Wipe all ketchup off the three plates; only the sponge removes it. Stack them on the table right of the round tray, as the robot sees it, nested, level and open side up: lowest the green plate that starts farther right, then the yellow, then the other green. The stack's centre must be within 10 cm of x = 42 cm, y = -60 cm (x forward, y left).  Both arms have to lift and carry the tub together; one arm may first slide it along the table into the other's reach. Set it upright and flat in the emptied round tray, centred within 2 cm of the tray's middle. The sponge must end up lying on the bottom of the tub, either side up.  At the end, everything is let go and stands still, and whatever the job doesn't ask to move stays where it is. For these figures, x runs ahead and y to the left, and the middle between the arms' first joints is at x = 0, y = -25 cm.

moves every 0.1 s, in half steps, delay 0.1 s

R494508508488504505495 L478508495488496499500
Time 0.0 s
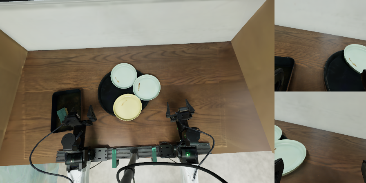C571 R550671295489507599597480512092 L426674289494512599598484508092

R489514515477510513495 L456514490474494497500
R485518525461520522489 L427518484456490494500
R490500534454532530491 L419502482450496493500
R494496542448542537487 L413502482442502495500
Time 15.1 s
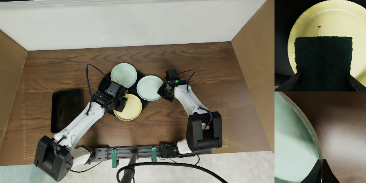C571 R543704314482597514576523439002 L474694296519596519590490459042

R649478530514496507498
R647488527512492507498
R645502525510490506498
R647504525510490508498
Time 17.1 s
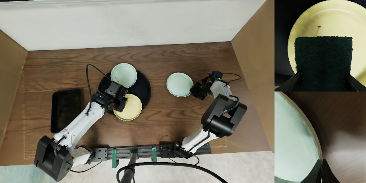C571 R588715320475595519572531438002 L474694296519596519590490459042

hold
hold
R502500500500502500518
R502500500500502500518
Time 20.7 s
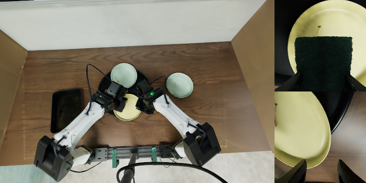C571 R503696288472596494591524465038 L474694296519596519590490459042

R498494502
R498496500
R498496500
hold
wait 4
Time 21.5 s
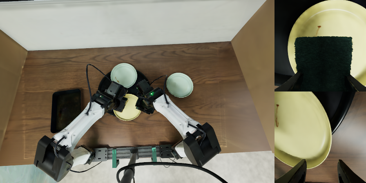C571 R503696289472596494591524466038 L474694296519596519590490459042

hold
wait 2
R504526500 L502518496
R508550498498500502500 L504536492
R513576489494500500495 L505548488
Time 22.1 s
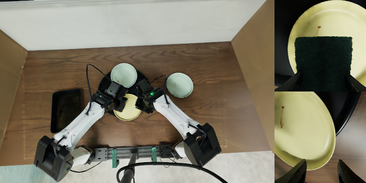C571 R501696291469595499590529467038 L475694298521595522590490458042

R517594479488500495495 L499560474494500504490
R513588477486500493495 L497550476494500504490
R513578475484500493500 L499538478494500504490
R513554477486500493500 L499532480494502504490
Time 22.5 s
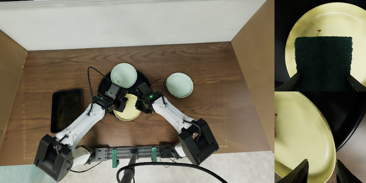C571 R501706291469595500590529467032 L475698297521595522591489459042

R513540477486500495500 L499528482494502504490
R515534477488500495500 L499528482494502504490
R515532477488500495500 L499528482494502504490
R515532477488500495500 L499524484494502504490
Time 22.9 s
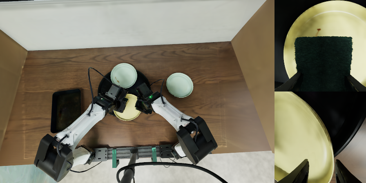C571 R501707291469595499590529467032 L475699296521595522591489459042

R513530479488500495500 L499516490
R511526483488500495500 L498508496
R506514490492500498500 L500504498
R502506494
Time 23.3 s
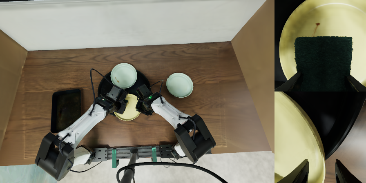C571 R502710289471596495590526466032 L475701295520596520591489459042

R502502494
R502502496
R502502496
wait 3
R500500500502500500468 L506522494
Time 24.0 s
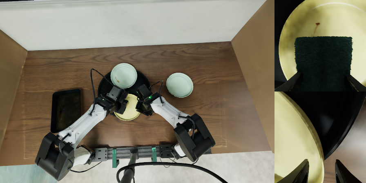C571 R502710289471595494590526466032 L475701295520596520591490459042

R500500500502500500468 L513544487
R502500500500500500490 L509558480
L503558480494498502490
L500538498496512498490
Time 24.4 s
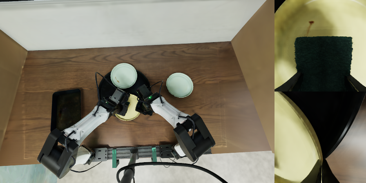C571 R503711288471595494590526466002 L477709293520596520590489458042

L499522510498526496490
L501514520500540492490
L500512530501550490490
L512510535503554488490
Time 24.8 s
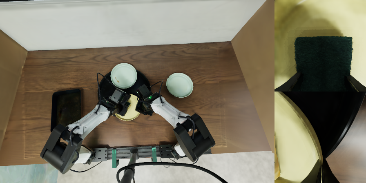C571 R503711288471595494590525465002 L477712295526595517584487447042

L522510533505556486490
L533508522507558486490
L544506510507558484490
L544504500505554486490
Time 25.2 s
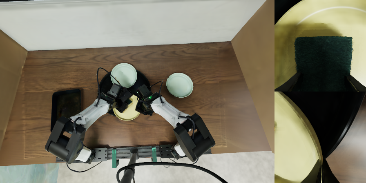C571 R503711288471595494590525465002 L480712300534593513568485428042

L540504494501548486490
L520504495499522490490
L502504496494500494490
L482506493490480499490
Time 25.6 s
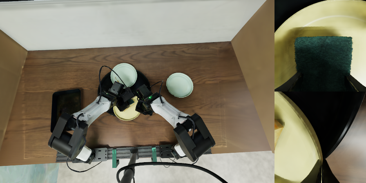C571 R503711288471595494590525465002 L482712301537592511558486420042

L470506490490466503490
L465504478488458509490
L458504468487450513490
L461474470489458513490
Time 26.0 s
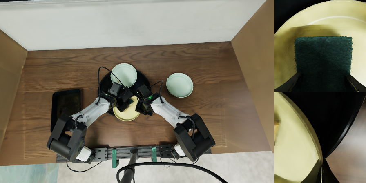C571 R502711288470595493591526466002 L480712300535593514570484431042

L467446472491466512490
L478402499506476506490
L490362530524482501490
L503378604540486496490
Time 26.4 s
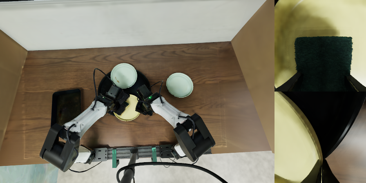C571 R502711288470595493591526466002 L474704295524596513581487443042

L504416654546486494490
L497464672540488498490
L483492673532488502490
L484492657530492504490
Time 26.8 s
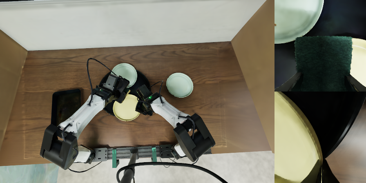C571 R502711288470595493591526466002 L476697319526590535585497447042

L489484646530494502490
L490478612526496501490
L492476588522498501490
L491476556514500501490
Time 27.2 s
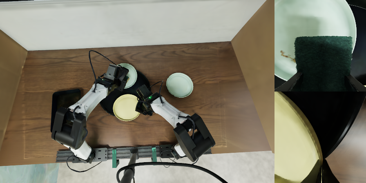C571 R502711288470595493590526466002 L475699337524586546587503450042

L494472540512500501490
L495472528510500501490
L495472526508500500490
L497472526508502498490
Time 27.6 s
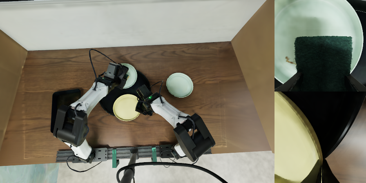C571 R502711288470595493590526466002 L474699338523585547587504450042

L497472526508502498490
L495480518506502500490
L498490508
L500496502
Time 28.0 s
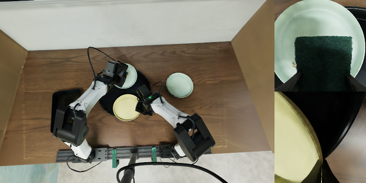C571 R502711288470595493590526466002 L474696342523583550586506450042

hold
hold
hold
hold
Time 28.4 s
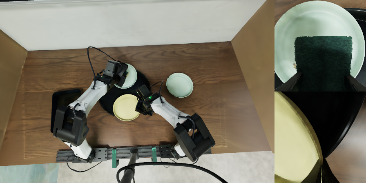C571 R502711288470595493590526466002 L474695342523583550586506450042

hold
R500476500
R500454500502502500498
R503412510506504500498
R503380526514504505498
R543398552520504509498
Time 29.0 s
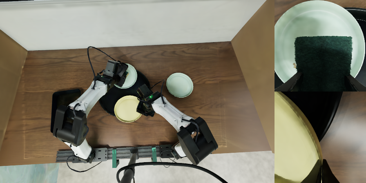C571 R505701285474596491591521464002 L474695342523583550586506450042

R591436569520506509498
R627474571514504505498
R633490567512496503498
R633492569516490503498
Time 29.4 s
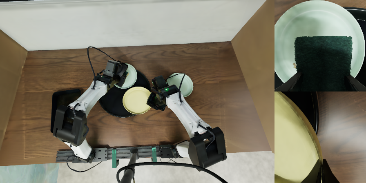C571 R525695296473596499586524455002 L474695342523583550586506450042

R631494571516486505498
R631498571514486505498
R631502569512486505498
R629500571514486507498
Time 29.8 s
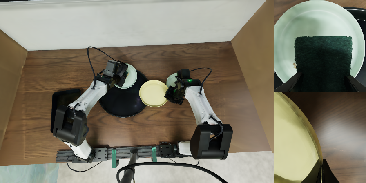C571 R550695306474596503585525454002 L474695342523583550586506450042

R631500571514486507498
R631502571514488507498
R633502571514490507498
R629510569516490505498
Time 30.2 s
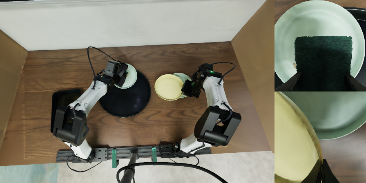C571 R574696316474596506585526454002 L474695342523583550586506450042

R627516569516492505498
R586542550514492507498
R548566536512492507498
R513564521510492508498
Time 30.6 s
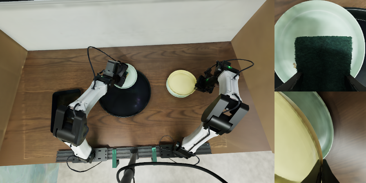C571 R592702323475596510585527455002 L474695342523583550586506450042

R495556512508494508498
R490548501503496510498
R490546499501498510498
R490536499501498510498
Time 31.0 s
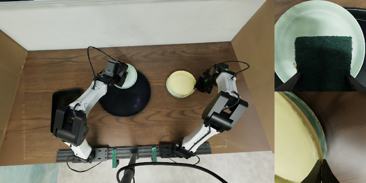C571 R592708325475596512586528457002 L474695342523583550586506450042

R490528499499498510498
R492520500501498510498
R492518502501498510498
R492516502501498510498
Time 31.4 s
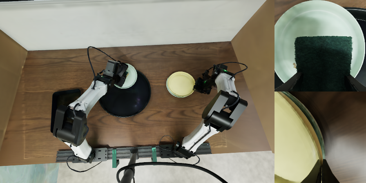C571 R592710324475596512586528457002 L474695342523583550586506450042

R492516502501498510498
R494512502502498508498
R498506502
hold
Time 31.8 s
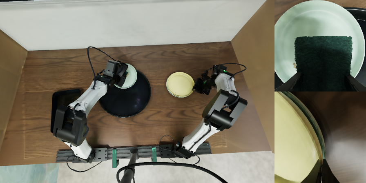C571 R591711324471595512585531458002 L474695342523583550586506450042

hold
hold
hold
hold
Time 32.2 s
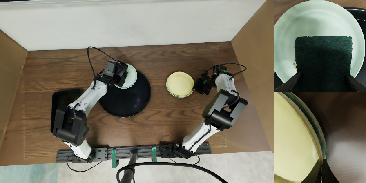C571 R591711325470595512585532459002 L474695342523583550586506450042

R500500500500502500518
R500500500500502500518
R500500500500502500520
R500500498498502498509
